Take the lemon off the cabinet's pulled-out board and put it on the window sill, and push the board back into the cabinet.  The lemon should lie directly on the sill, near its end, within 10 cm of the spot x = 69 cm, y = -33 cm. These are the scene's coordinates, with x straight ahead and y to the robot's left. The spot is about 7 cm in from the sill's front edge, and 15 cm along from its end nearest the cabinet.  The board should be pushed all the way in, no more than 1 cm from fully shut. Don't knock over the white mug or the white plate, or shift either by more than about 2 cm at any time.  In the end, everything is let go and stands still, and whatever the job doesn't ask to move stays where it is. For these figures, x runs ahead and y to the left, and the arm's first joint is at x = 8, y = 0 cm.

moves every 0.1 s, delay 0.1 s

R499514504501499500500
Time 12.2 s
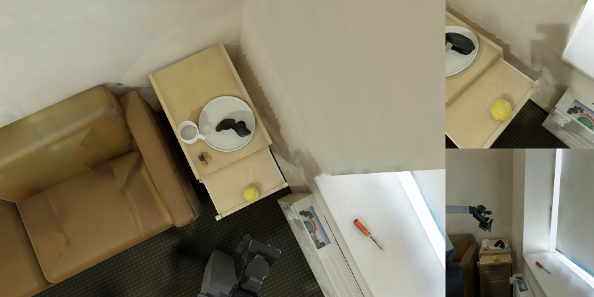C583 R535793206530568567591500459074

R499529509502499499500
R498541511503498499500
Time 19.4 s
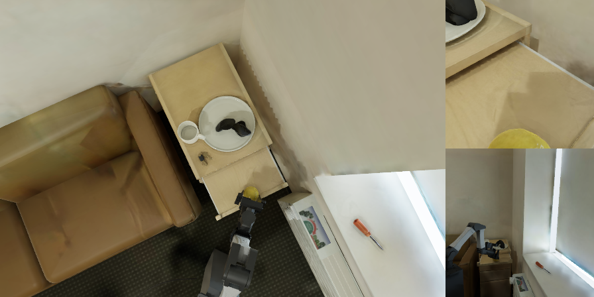C583 R537878246525548584596500471074

hold
hold
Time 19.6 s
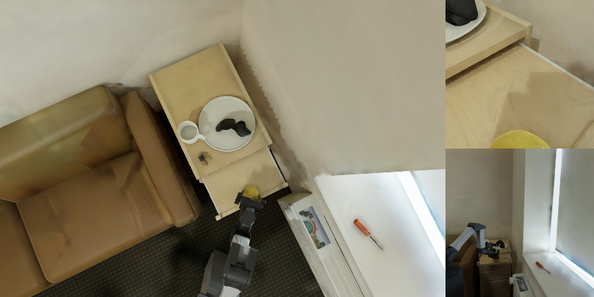C583 R537878246525548584596500471074

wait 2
R501499500501501500460
R500500500501501500460
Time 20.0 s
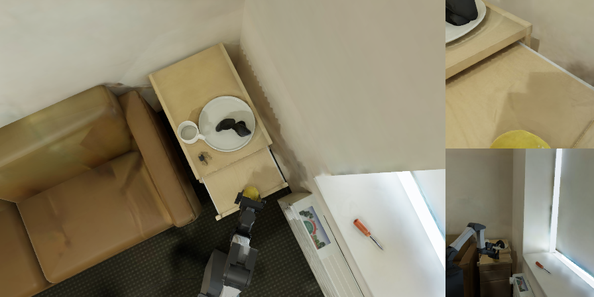C583 R537878246525548584596500471068

R500500500501501500460
R500500500501500500460
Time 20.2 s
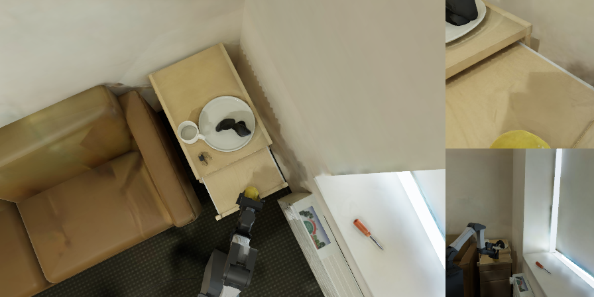C583 R536878246525548584596500471060

R500499500501500500460
R500499500501500500460
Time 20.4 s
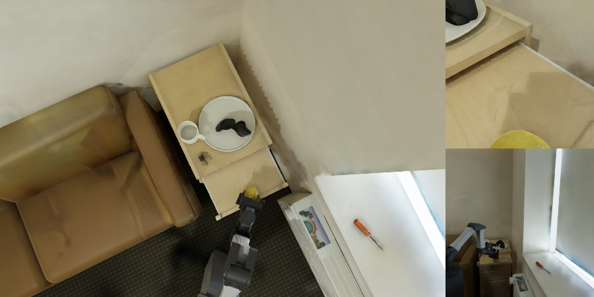C583 R536878246525548584596500471060

R500489500
R500479500
R501459500
R501439499
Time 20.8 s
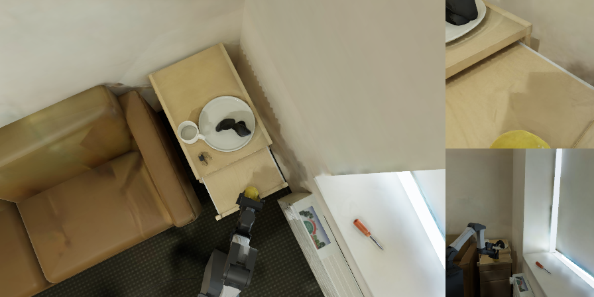C583 R536878246525548584596500471060

R510425500502502499490
R519418504504503498490
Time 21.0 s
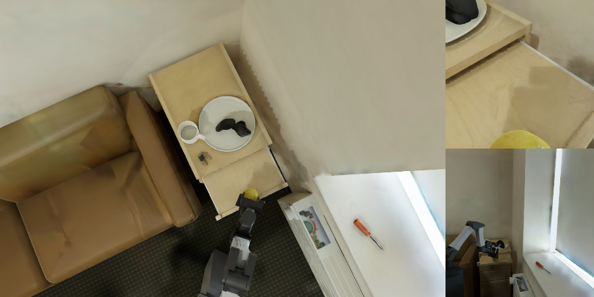C583 R536872244525551582596500471060

R531433499504505499490
R539452492501507500490
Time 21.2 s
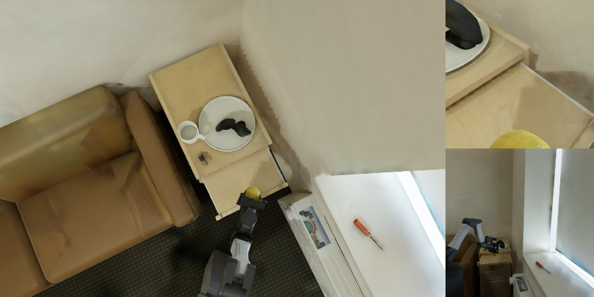C583 R537861246526548584596500471060

R546464490500508500490
R547468491500508500490
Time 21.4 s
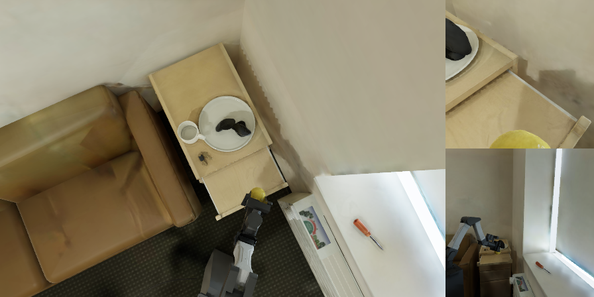C583 R544857244530549582594500466060

R546463496503506498490
R546457500506506497490
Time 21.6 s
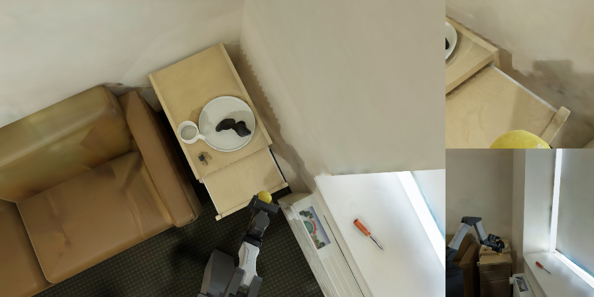C583 R550858241534553578592500460060

R549455502507505496490
R550454502507505496490
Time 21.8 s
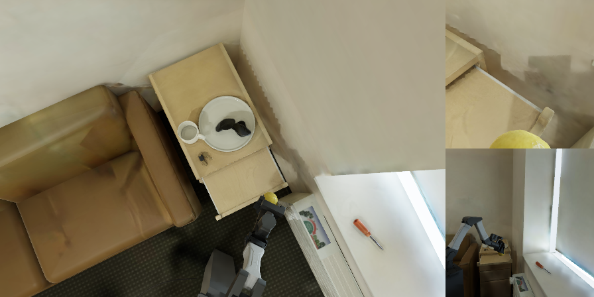C583 R557857239537554576590500456060

R550455501506505496490
R550459500506506496490
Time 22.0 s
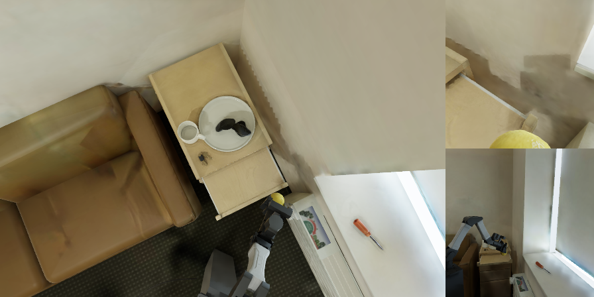C583 R564854239540553575588500452060

R549463499505505496490
R548468498504505496490
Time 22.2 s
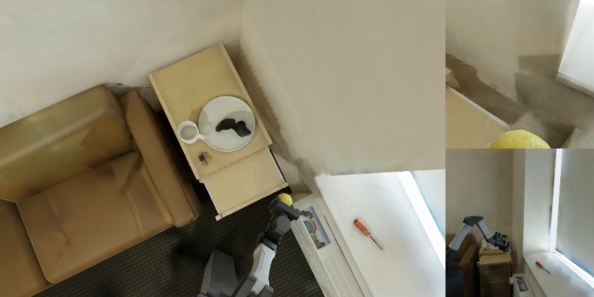C583 R572851238544551574586501448060

R549473497503505497490
R549480496502506497490
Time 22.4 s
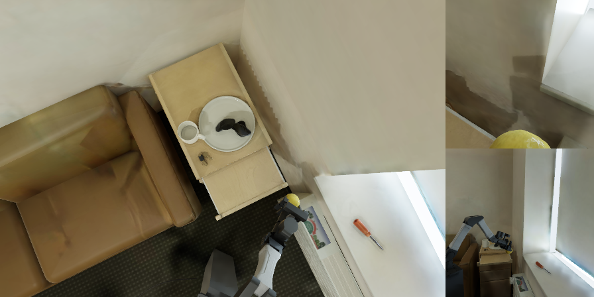C583 R579847238548549573584500445060

R548487494500506499490
R547491493500506499490
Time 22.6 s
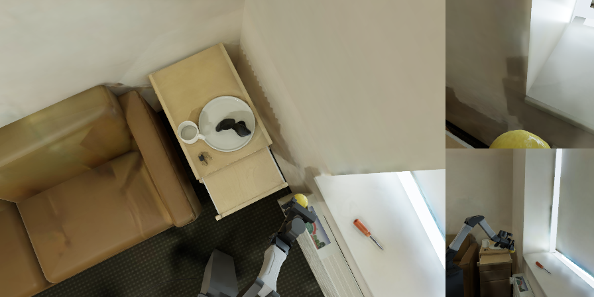C583 R587845238551548571581500441060

R548491493500506499490
R549489493500506499490
